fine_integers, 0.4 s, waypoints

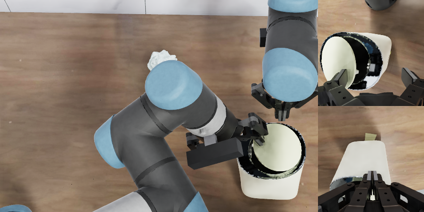R 304 -269 227, -32 -10 -94, -17 -97 16, 1. L 245 -169 217, -13 -47 -87, -3 88 -47, 85. Camera -5 18 1087, 38 -5 -92, -12 -99 0
30363,-26871,22656,29587,-2929,-4654,123,24527,-16915,21735,-38,-29184,7372,8468

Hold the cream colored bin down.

30289,-26773,22259,29576,-2928,-4675,22,24594,-16307,20250,2469,-28903,5629,8500
